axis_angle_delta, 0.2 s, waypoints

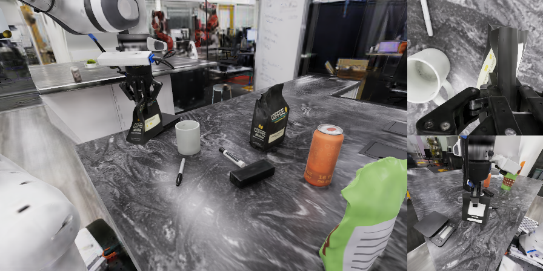R 377 199 159, -3 -1 -100, -53 85 1, 18. Camera 27 -371 386, 66 60 -46, 66 -75 -3

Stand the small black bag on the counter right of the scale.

position: -3.2 -3.7 -0.4; rotation: 0.30 -0.86 0.41 2.3; gripper: 0.0
